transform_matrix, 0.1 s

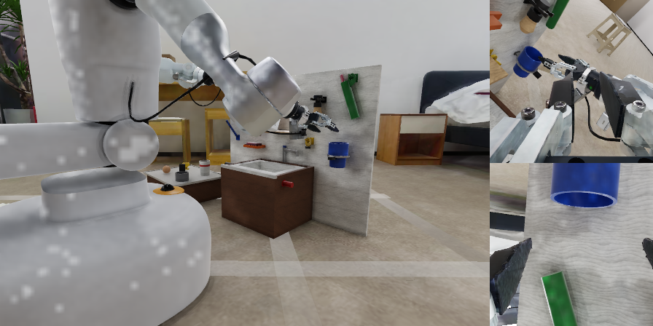R 593 -236 385, 88 -21 -42, 19 98 -8, 82. L 479 68 562, 35 -92 -19, -67 -39 64, 20. Camera -212 -768 448, 62 76 -18, 77 -63 0
right matrix: -0.427 0.193 0.883 0.593 0.008 0.978 -0.210 -0.236 -0.904 -0.082 -0.419 0.385; gripper: 0.082
left matrix: 0.657 -0.668 0.349 0.479 0.096 -0.385 -0.918 0.068 0.748 0.637 -0.189 0.562; gripper: 0.020

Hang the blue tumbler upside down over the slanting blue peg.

right matrix: -0.446 0.191 0.874 0.592 0.033 0.980 -0.198 -0.241 -0.894 -0.060 -0.443 0.376; gripper: 0.091
left matrix: 0.657 -0.668 0.351 0.480 0.097 -0.387 -0.917 0.068 0.748 0.636 -0.190 0.562
